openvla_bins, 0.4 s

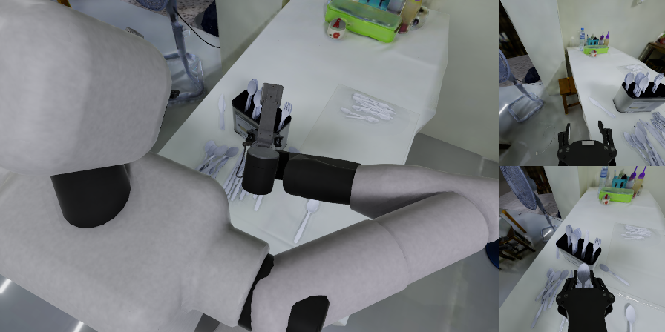R 40 -87 820, 7 -35 93, 98 19 0, 30. L -251 -239 959, 55 -20 81, 75 55 -37, 70. Camera 839, 0 -52 -85

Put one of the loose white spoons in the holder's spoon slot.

108 81 117 181 130 116 0 128 128 128 128 128 128 255
